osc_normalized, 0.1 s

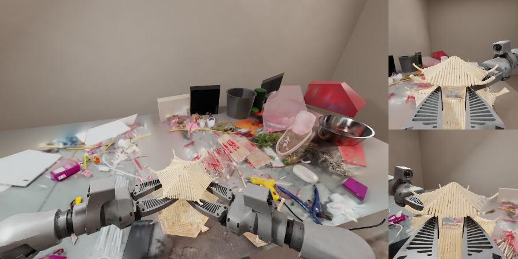R 181 23 195, 52 84 -15, 85 -52 0, 57. L 186 100 199, 48 -87 -15, -88 -48 0, 55. Base. Camera -117 24 612, 84 1 -54, 2 -100 0

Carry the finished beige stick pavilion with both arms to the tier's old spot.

[-0.058, -0.023, -0.048, 0.000, 0.000, 0.000, 0.09, -0.059, -0.024, -0.051, -0.006, 0.006, 0.005, 0.14, 0.000, 0.000, 0.000]
